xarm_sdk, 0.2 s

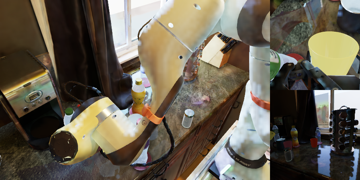R 386 352 129, 39 -48 -79, -89 -41 -19, 71. Camera -7 548 749, 55 -50 -66, -67 -74 0
arm.set_servo_cartesian([386.1, 352.3, 129.5, -166.3, -35.8, -73.4])
arm.set_gripper_position(683)

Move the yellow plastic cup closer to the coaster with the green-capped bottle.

arm.set_servo_cartesian([386.6, 396.5, 107.5, -169.4, -58.1, -55.5])
arm.set_gripper_position(295)
